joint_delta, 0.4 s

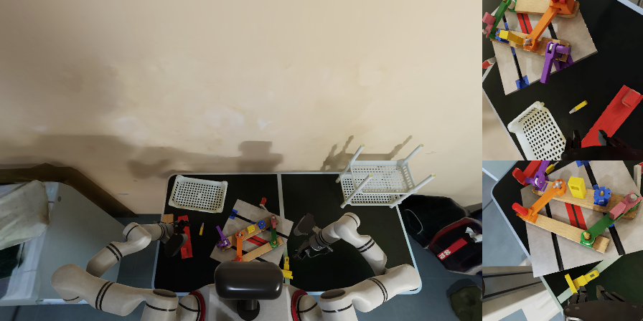R joints 21 70 -103 -108 -89 -91 -192, 211 -210 152, -12 37 -92, 76 -56 -33, 21. L joints -17 -48 123 111 95 46 -79, 322 268 151, 32 -30 -90, -64 63 -44, 34. Camera -12 21 1329, 50 0 -87, 0 -100 0

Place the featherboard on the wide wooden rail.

R362525502557508539191501 L500500500500500500500501
